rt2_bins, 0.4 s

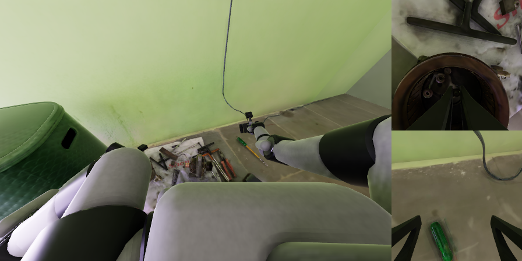R 688 -339 154, 73 -13 -67, 3 -98 22, 89. L 387 393 100, 12 -26 -96, -41 -89 19, 10. Base. Camera 61 61 750, 70 0 -71, 0 -100 0

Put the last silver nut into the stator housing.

0 128 128 128 128 128 128 2 128 129 119 128 128 128 242 128 128 128
